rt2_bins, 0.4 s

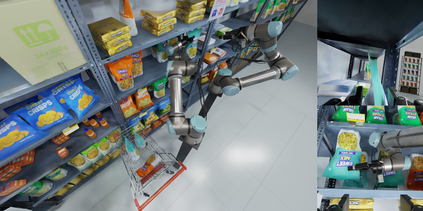R 131 -283 393, 87 -25 -42, 28 96 -1, 79. L 427 -484 229, -29 -95 14, -94 31 14, 43. Camera 5 788 844, 32 -50 -81, -84 -54 0

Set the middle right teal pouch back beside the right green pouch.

0 128 128 128 128 128 128 22 139 165 123 128 128 128 0
